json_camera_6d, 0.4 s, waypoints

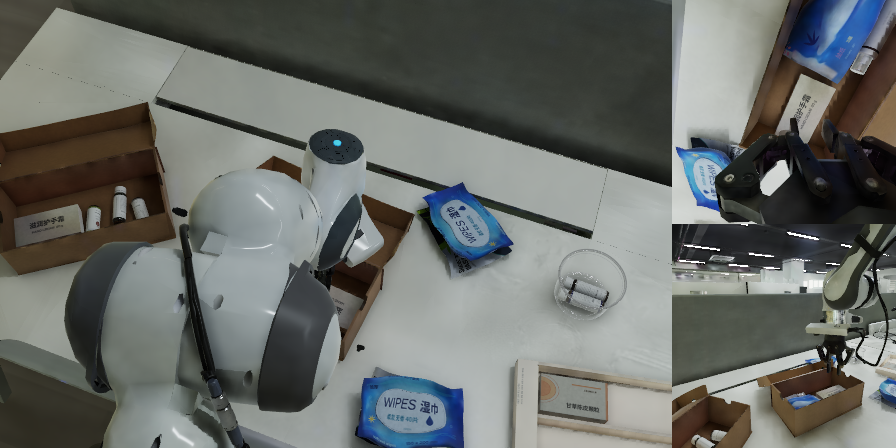R -22 89 1256, -8 56 83, 9 -82 56, 29. Camera 1253, 0 -50 -86
{"arm": {"position": [-0.022, 0.089, 1.256], "rotation": [-0.993, -0.116, -0.016, 0.087, -0.822, 0.563], "gripper": 0.029}}

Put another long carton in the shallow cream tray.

{"arm": {"position": [-0.025, 0.085, 1.250], "rotation": [-0.881, -0.407, 0.242, 0.474, -0.763, 0.440], "gripper": 0.030}}
